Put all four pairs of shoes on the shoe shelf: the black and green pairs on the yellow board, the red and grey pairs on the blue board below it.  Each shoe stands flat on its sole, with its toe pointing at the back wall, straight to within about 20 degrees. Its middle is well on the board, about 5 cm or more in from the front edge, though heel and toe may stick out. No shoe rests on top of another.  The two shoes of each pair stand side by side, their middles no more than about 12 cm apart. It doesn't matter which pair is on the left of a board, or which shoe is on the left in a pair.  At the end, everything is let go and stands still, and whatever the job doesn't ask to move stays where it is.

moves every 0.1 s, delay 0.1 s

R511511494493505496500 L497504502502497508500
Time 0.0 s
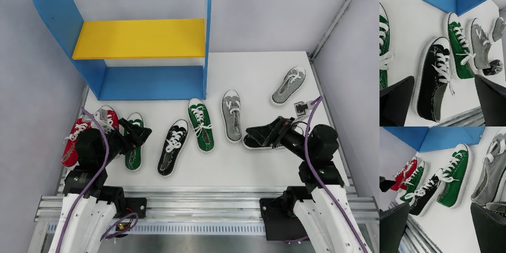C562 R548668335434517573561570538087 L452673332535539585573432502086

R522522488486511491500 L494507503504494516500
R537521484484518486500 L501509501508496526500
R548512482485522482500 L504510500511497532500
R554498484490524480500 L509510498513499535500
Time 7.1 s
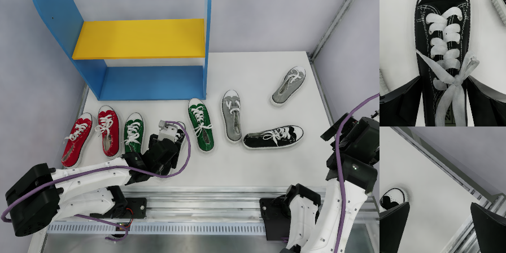C562 R621666321565551556565501424087 L469702328518569570596504472061

L451421516
L448426515502503500490
L449429515502505500490
L451426517504505498490
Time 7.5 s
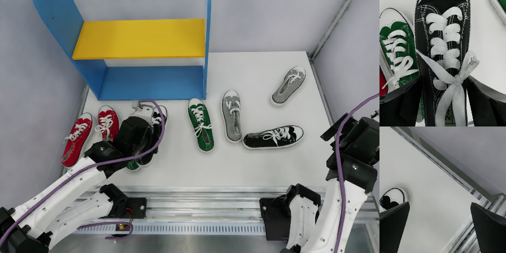C562 R621666321565551556565501424087 L451681334513568572598502481061

L454419521508505496490
L454416523510505496490
L454417525511504496490
L452418525511504497490
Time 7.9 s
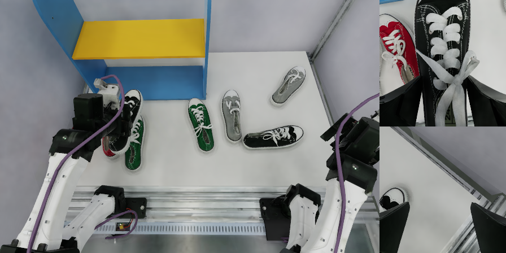C562 R621666321565551556565501424087 L431661341508567574600498491061

L451419524511503498490
L454422523512503500490
L459426522512502501490
L469437519513502503490
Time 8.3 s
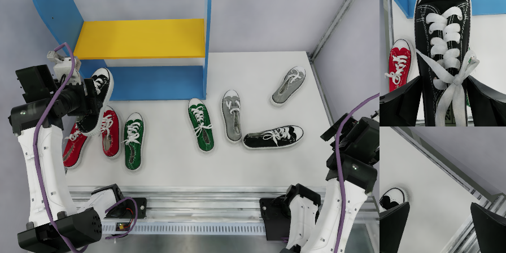C562 R621666321565551556565501424087 L412643348502564577600496501061

L476446516513502504490
L489459510511504504490
L498468506510505503490
L504472505510506503490
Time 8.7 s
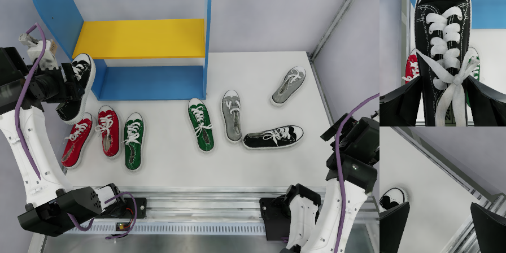C562 R621666321565551556565501424087 L405636351499562579600497504061

L506474504510505503490
L504474504510505503490
L504473504510505503490
L503474504510504503490
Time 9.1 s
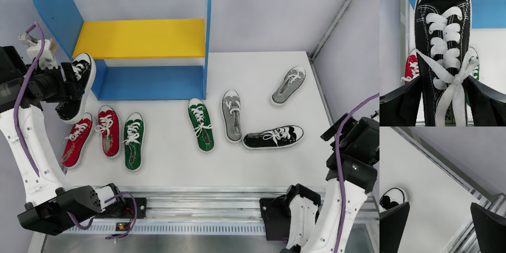C562 R621666321565551556565501424087 L405635351501561579600497502061

L502479503508503503490
L501488502505502502490
L500493501504501502490
L499494501503500502490
